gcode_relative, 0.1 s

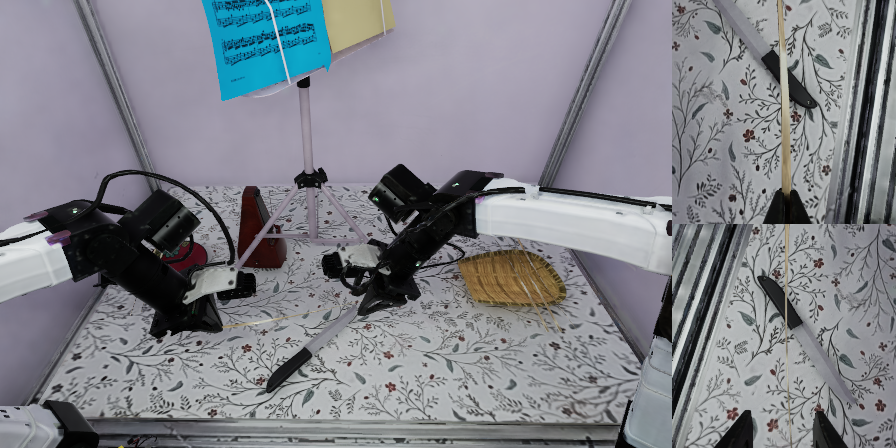R 213 -21 166, -10 56 -82, 97 23 4, 34. L 167 212 161, 7 -42 -90, -99 -15 -1, 4. Camera -177 8 663, 76 2 -65, 2 -100 -2

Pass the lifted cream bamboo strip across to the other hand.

T1 G91 G1 X-0.6 Y1.6 Z-2.0 A0.0 B0.0 C0.0 S35.5
T2 G91 G1 X0.0 Y0.0 Z0.0 A0.0 B0.0 C0.0 S0.0
